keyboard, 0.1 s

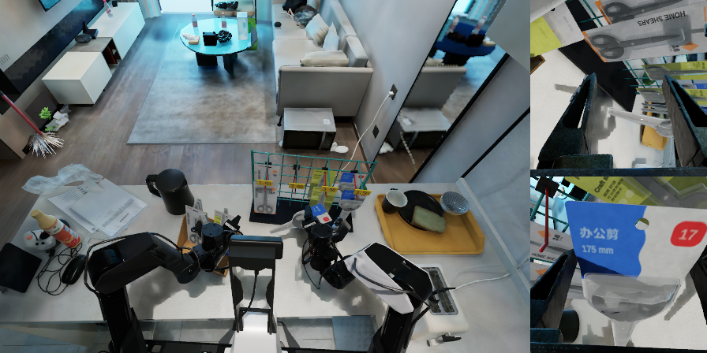R 177 780 435, 7 36 93, 56 75 -34, 84. L -90 787 421, 32 42 85, 49 -84 23, 47. Camera 1051, 1 79 62, 100 -1 0

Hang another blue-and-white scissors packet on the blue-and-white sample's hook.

R> d7 r2 w1 i1 q1 l3 x41 L> a2 f2 i1 e2 j3
